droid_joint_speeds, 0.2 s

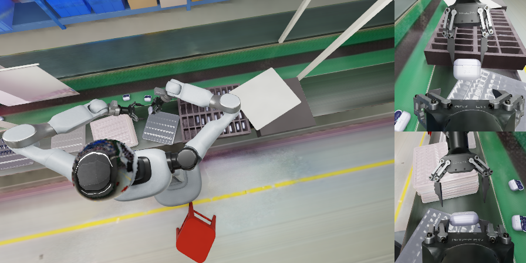R joints -158 -40 109 104 59 -29 -41, 419 -13 190, -2 67 -74, 100 -4 -7, 58. L joints 139 37 -73 -104 -69 1 34, 420 40 166, 2 -77 -64, -100 -3 0, 102. Camera -56 -256 1221, 24 -5 -97, -19 -98 0

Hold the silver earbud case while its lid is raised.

[0.00, 0.00, 0.00, 0.00, 0.00, 0.00, 0.00, 0.53, -0.01, 0.17, 0.09, 0.06, -0.06, -0.11, 0.01, 0.00]
